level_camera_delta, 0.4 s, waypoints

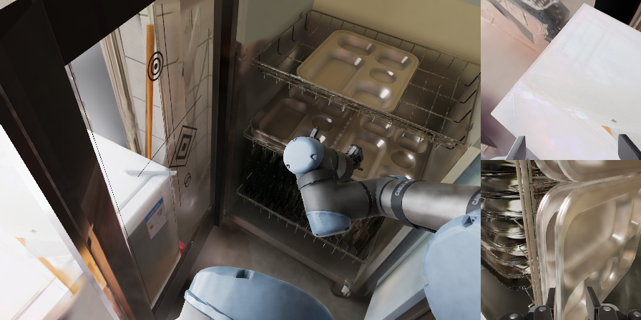R 360 673 568, 66 64 41, 37 -74 57, 32. L -466 407 279, -9 88 47, 99 1 16, 87. Camera 1019, 6 75 66, 100 -8 0

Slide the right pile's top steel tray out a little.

R519532526498500500501
